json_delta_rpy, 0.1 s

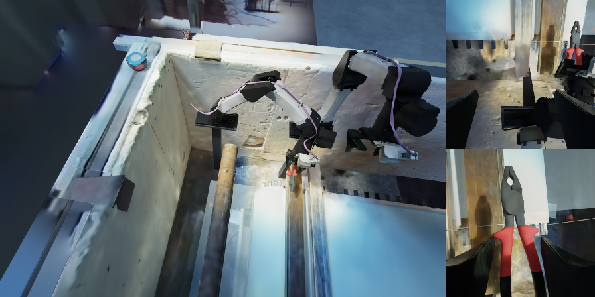R 256 139 677, 75 -13 -65, -9 -99 9, 52. L 272 294 928, 46 1 -89, 1 -100 -1, 87. Camera 664 -124 1549, -48 -6 -88, -14 99 1

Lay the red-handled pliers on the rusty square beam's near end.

{"right": {"position": {"x": -3.7, "y": 7.7, "z": -11.5}, "rotation": {"roll": 0.0, "pitch": -0.2, "yaw": 0.0}, "grip": 0.12}}
